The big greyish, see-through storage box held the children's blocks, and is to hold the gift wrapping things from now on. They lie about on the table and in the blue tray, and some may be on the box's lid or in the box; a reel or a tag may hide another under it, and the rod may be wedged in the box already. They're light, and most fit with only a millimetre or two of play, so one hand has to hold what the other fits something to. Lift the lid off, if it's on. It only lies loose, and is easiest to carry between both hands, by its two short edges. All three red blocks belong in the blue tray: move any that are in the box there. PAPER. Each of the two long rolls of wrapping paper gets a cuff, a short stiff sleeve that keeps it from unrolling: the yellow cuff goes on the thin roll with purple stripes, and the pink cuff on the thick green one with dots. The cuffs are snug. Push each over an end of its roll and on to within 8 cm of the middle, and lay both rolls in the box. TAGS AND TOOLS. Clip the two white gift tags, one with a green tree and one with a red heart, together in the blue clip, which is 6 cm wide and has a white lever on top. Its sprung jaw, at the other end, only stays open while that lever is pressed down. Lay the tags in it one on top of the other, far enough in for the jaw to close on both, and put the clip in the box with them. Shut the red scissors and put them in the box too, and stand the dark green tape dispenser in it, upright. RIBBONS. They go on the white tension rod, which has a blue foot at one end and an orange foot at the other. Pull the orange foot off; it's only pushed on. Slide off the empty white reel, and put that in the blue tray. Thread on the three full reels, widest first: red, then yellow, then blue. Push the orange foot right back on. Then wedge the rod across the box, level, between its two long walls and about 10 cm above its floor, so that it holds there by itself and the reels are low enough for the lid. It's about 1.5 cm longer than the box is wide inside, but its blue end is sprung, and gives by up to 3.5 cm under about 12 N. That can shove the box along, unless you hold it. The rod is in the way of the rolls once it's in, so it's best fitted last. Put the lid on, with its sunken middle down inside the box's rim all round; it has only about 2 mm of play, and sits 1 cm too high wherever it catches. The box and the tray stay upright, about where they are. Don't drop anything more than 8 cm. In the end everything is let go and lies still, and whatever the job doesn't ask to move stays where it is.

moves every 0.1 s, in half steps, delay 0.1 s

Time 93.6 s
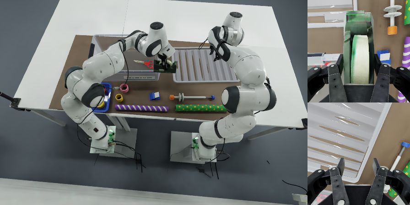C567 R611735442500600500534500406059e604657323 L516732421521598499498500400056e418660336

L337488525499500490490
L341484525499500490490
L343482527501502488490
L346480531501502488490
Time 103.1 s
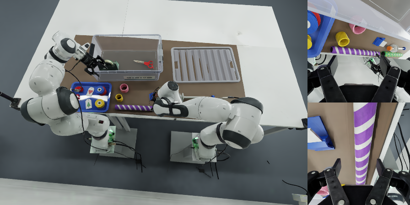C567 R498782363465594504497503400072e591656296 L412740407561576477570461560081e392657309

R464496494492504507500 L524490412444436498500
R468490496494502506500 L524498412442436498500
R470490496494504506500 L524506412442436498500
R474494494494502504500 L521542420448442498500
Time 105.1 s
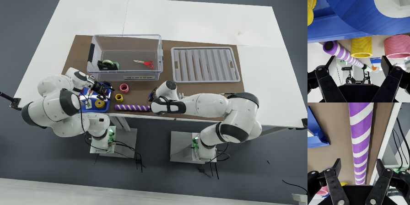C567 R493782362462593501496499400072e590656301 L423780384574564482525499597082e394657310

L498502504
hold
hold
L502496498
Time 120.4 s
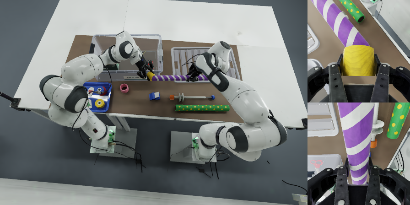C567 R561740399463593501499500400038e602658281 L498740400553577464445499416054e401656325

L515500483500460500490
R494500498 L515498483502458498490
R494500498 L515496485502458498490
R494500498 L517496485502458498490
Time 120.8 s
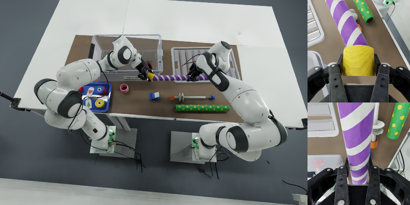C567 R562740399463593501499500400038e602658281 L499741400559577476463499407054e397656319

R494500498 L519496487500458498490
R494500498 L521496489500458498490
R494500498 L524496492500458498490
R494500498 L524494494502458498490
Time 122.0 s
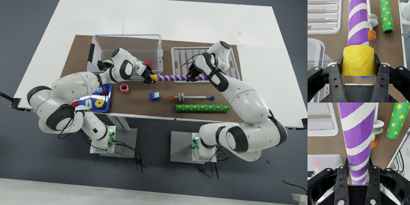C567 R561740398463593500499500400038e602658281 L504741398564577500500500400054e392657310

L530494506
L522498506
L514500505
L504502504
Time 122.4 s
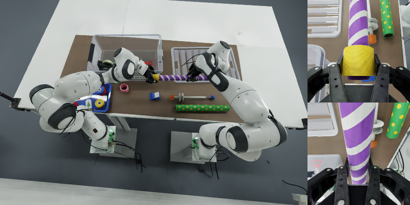C567 R561740399463593500499500400038e602658281 L508740399565576499500499400054e394657312

hold
L492502501
L492502501
L492502501
L492502501
L492502501
L492502501
L492502499
L492502499
L494502498
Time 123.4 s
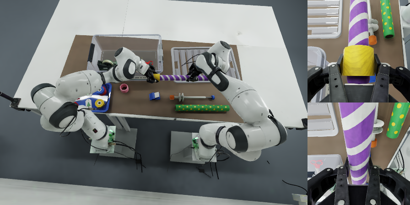C567 R561740399463593500499500400038e602658282 L509740399565576499500499400054e395656313

L494500498
L494500498
L494500498
L496498498
L496496498
L496496498
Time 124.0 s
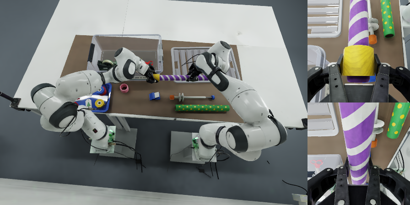C567 R561740399463593500499500400038e602658282 L508741399564576499500499400054e395657313

L498496498
L498496498
hold
hold
L524498500
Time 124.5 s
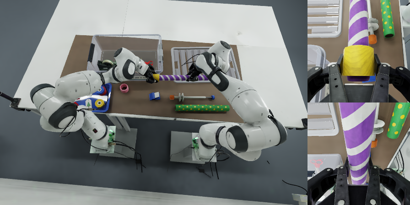C567 R561740399462593500499500400038e602658282 L508740399565576500500499400054e394657312

L550498501
L576498501
L602500499
L620502500
L631506503
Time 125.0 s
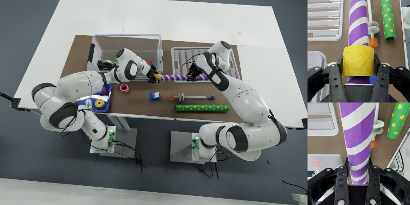C567 R561740399462593500500500400038e602658282 L514739398565576502500502400054e397656314

L635510505
L635512507
L627512507
L617512508
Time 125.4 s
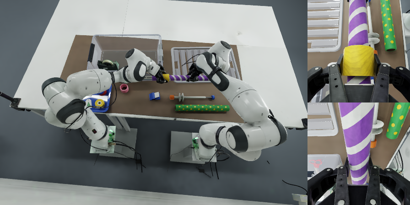C567 R561740399462593500500500400038e602658282 L528739398565576501500502400054e404656320

L591512506
L567512505
L546510505
L536510504
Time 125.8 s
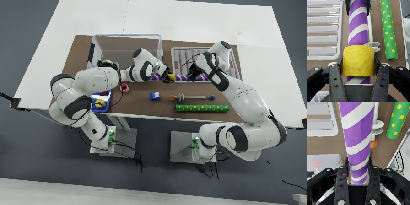C567 R561740399462593500499500400038e602658282 L536739399566575501500501400054e410657324

L532510502
L530510502
L522510502
L514510503
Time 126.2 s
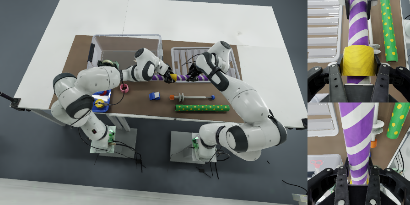C567 R561740399463593500499500400038e602658282 L539739399565576500500500400054e412657325

L506508502
L502506502
L498506500
L496504500
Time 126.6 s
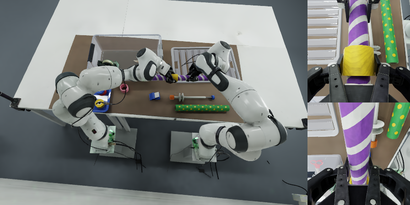C567 R561740399463593500499500400038e602658282 L540740399565576500500500400054e413658326

L494504500
L494504500
L494504500
L494504500
L494502500
L494502500
L494502500
L496502500
L496502500
L496502502
L496502502
L496502500
L496502500
R500498500500500500530 L496502502
R500498500500500500530 L496502502
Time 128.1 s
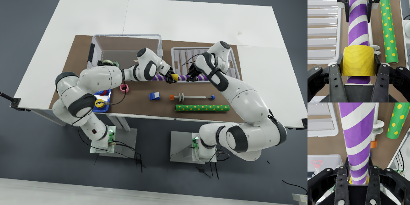C567 R561740399463593500499500400038e602658282 L540740399565576499500499400054e413658326

R500498500500500500530 L496502502
R502500500498500500521
R502502498498500500507 L506490496
L510486493
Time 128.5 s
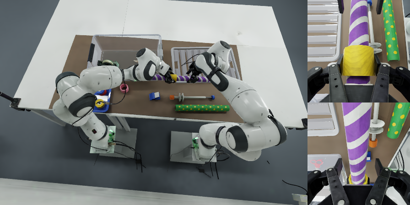C567 R561740399463593500499500400068e602658282 L539742400564577499500499400054e413658327

L510484493
L508486493
L508486493
L504490496
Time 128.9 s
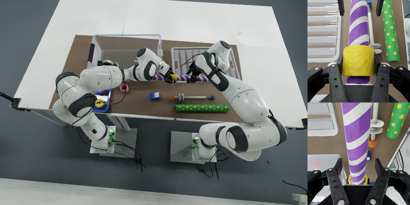C567 R561740399463593500499500400068e602658282 L540741400564577499500499400054e413658327

L502494496
L498496498
R506488500503484490500
R512474501507470479500
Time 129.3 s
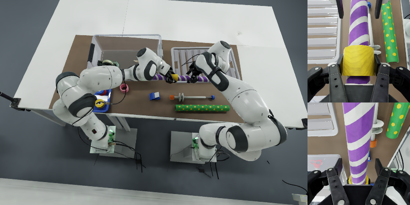C567 R561740398464593500500499400068e602658282 L540740399564577499499500400054e413658327

R518458503510454467500
R516446505511444461500
R517442507511440459500
R515444509511438459500 L496502498
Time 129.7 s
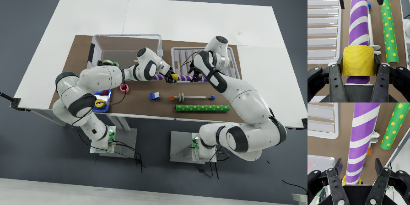C567 R566733397481598498523502403068e602658282 L540740399564576499499500400054e413658326

R511456511508446465492 L473500520
R509466513506454472492 L451498541
R503482514503468482477 L413492574
R499494512499480490485 L386488596500500500490
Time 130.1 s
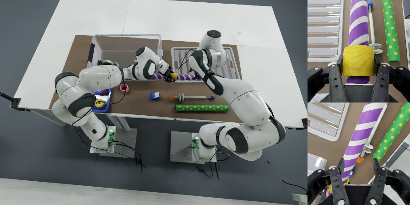C567 R568726397497600500544502410059e601658282 L535740404564577500501499400054e411657327

R497500510498488494486 L365486604
R497504510498492496500 L356488598
R497502510498492496500 L352492586
R495502510500492496500 L351494578
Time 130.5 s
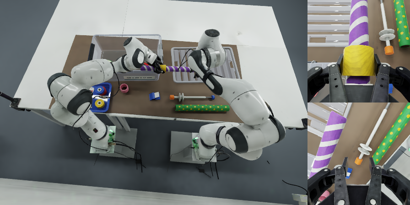C567 R568726398499600500547501412045e601658283 L514738421564577500502499400054e407657327

R495502508500494498500 L351498572
R496502506 L348500569502502500490
L344502567
L342504567
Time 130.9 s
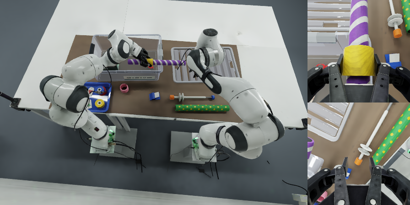C567 R567726399500600499549500413045e601657284 L491737433565576501503498400054e402657327

L342504567
L342502571502504504490
L351498584502504504490
L357500600502504506490
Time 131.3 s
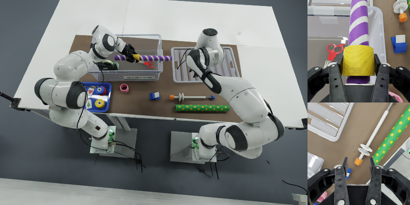C567 R567726399500600499549500413045e601657284 L466736442566575501503498400054e399657328

L376506627502504506490
L390516650501504508490
L420530674501506508490
L443540692501506508490
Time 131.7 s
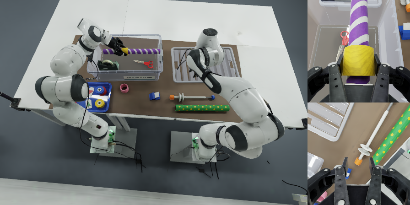C567 R567726399500600499549500413045e601657284 L447734457565576503505500400054e401659338

L467578687500506506490
L482612676500506502490
L493650639
L499670604
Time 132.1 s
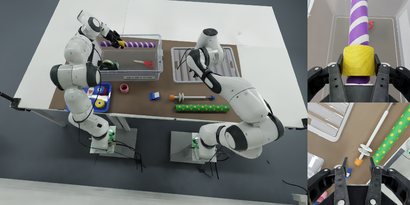C567 R567726399500600499549500413045e601657284 L441745479563578502505499400054e407668358

L505664574
L506650560
L507626550
L505608544504500498490
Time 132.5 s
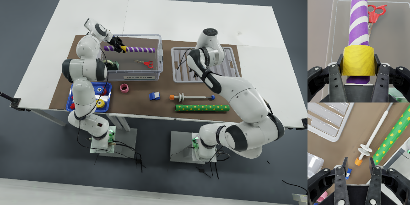C567 R568726399500600499549500413045e601657284 L441768485563578499503497400054e410677372

L505590538
L504578534
L504568530506500498490
L504566528506500498490
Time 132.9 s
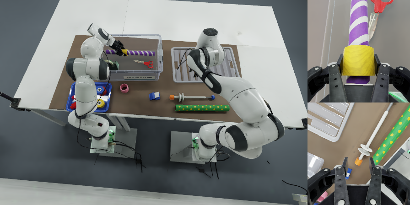C567 R568726399500600500549500413045e601657284 L441779487562578499503497400054e411681376

L504564526506500498490
L506564524506500498490
L505552522506502498490
L504540522506502498490
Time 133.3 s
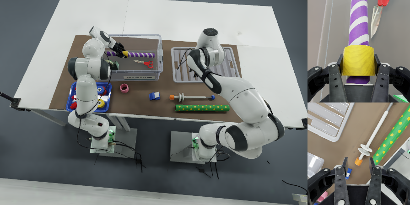C567 R568726399500600500549500413045e601657284 L441785487562578500503497400054e412684378

L503528520506500498490
L504520522506500496490
L504520522506500496490
L503520520506500496490
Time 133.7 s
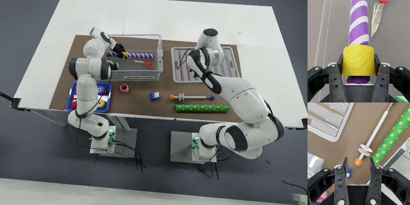C567 R568726399500600500549500413045e601657284 L441786488562578500503498400054e412685379

L503520518
L503516514
L503510510
L500502506
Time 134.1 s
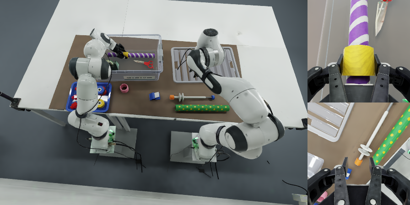C567 R568726399500600500549500413045e601657284 L441789490564577501503499400054e412686380

hold
hold
hold
L500498496
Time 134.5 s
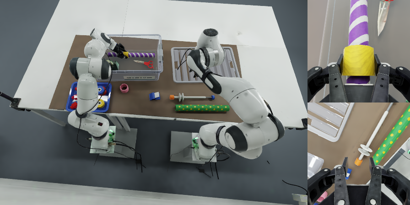C567 R568726399500600500549500413045e601657284 L441789490564577502503500400054e412687381

L500498496
L500498496
L500498496
L500498496
L500498496
L500498496
L500498496
L500498496
L500498496
L500498496
L500498496
R498498500 L500500496498500502518
R498498498 L500500496498500502518
L500498496498500502518
L500500496498500502515
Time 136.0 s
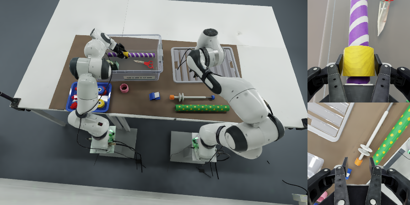C567 R568726399500600500549500413045e601657284 L441789490564577502503500400070e412687381

L500500496
L500502496
L500502496
L498502496
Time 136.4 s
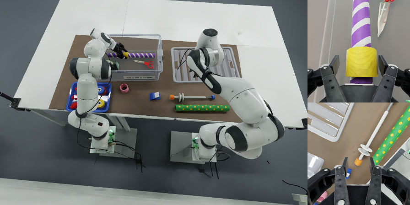C567 R568726399500600500549500413045e601657284 L442788490564577502503500400072e412687381

L496502496
L496502496
L496502496
hold
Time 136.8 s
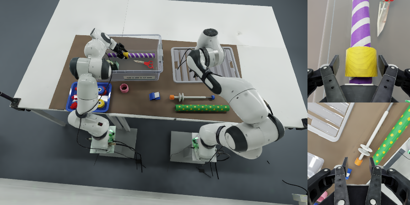C567 R568726399500600500549500413045e601657284 L441789490563578501503499400072e412687381

hold
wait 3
R468508498502488500500 L482474499
R436518498506478500500 L462448499
R388530498512460499506 L453404483501500510500
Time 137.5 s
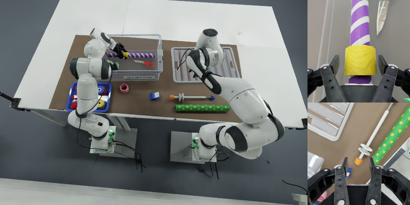C567 R565726398500600501552501415045e600657284 L440787490562578501503499400072e411685379

R352544498516450499506 L454370467499500520500
R329552498518442499509 L472354436500500532500
R319558498516438501500 L491352404501500540500
R318558503516436501506 L506366377501498544500
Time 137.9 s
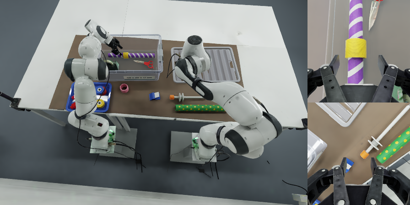C567 R542731397499599511572508432054e599657285 L432768484549587500502498400072e410675368

R318558506516434501500 L510380361501498544500
R318558508516434499507 L508394355503498544500
R318558510516434497500 L504400355503498544500
R314554513518434497507 L503406362505498542500
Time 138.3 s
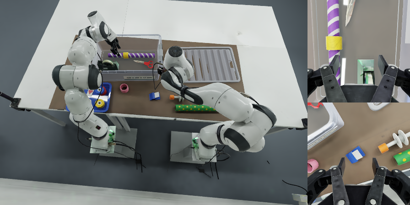C567 R516739395494598519590514459061e596656292 L432749463523597498503497400072e407662347

R310552513518434497500 L503408367505500540500
R306552513516434499507 L504422387502500532500
R302554512516434499500 L504436410502500526500
R298554512516432499507 L502464448503500516500
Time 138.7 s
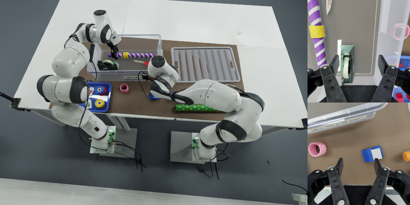C567 R491745395488596527598515491068e590657306 L432736444504600499503499400072e399657331

R294556510516432499500 L502484478503500508500
R292558508514432501507 L502498496
R290560506514434501500
R290564506514434501507 L502500506
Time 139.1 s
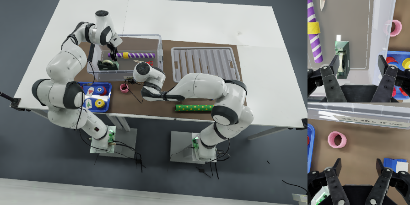C567 R465751395479593531596513525075e581661323 L432735440501600499503499400072e397657326

R288566505516434501500 L503498508
R288568505516434499507 L505496508
R288570507518434499500 L505496508
R288574507518436499507 L503496508
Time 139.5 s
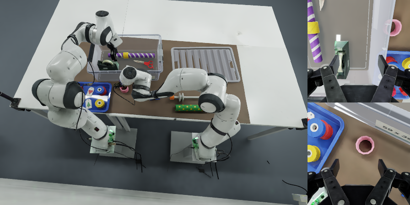C567 R438757393469590529582510556082e568673338 L432735440500600499503499400072e397657326

R288576509520436499500 L501496508
R296582508520440499506 L501498508
R302588510520442499500 L499498508
R341594515516458499500 L500500506
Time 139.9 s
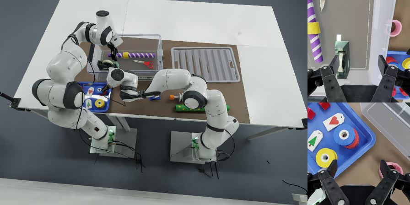C567 R412763393459588525560505580088e552691346 L432734441500600500503500400072e397657326

R375600521514474497500 L500502504
R421582519510488497500
R451560513510494497500
R470540504508496495500
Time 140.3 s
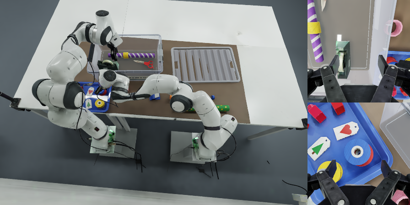C567 R398772396455587522552504586088e541707347 L432734441500600500503500400072e397657326

R482528499508498495500
R485526493508498493500
R487530489508496495500
R487532489506496496500
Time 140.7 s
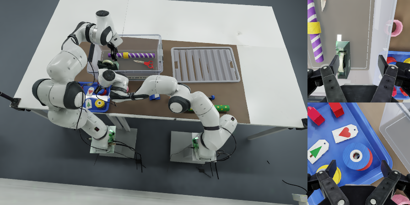C567 R397772396456587524551502586088e539710346 L432734441500600500503500400072e397657326

R490528495
R494516502
R498504506
R500494506
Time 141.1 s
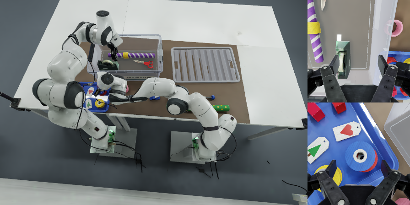C567 R396777395457587525550500587088e537713345 L432734441500600500503500400072e397657326

R502492502
R504494498
R504498496
R504498494
